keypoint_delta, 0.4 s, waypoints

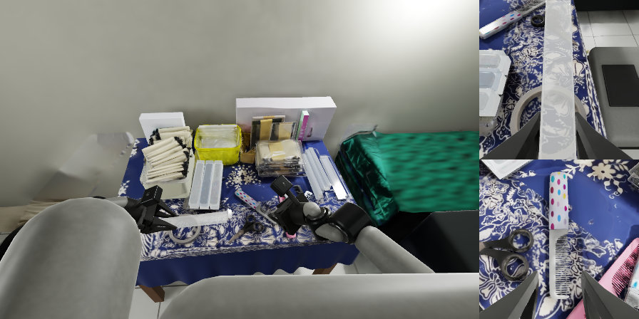R 105 602 372, -51 71 49, 68 -1 73, 38. L -182 585 330, 83 56 1, 1 1 -100, 29. Base. Camera 650, 0 72 70, 100 0 0

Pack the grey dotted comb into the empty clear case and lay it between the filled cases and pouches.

R496513503498502496504502502 L500499500500502529500503471 B500500500
